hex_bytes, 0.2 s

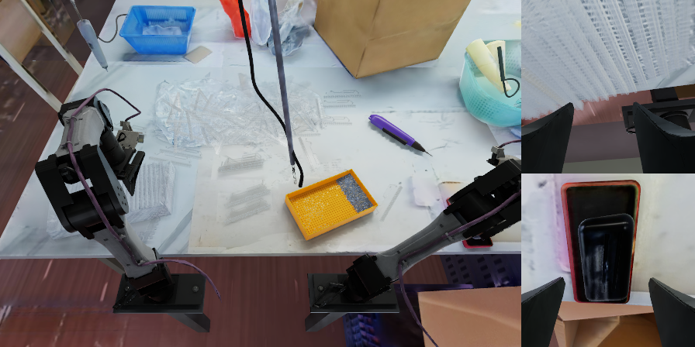R 639 765 372, -5 94 33, 100 4 3, 81. L -377 715 415, 2 100 -5, 99 -3 -16, 57. Camera 838, 0 84 54, 100 0 0

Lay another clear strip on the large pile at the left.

81E8077A28008008000F68029187FC80B7F090155B
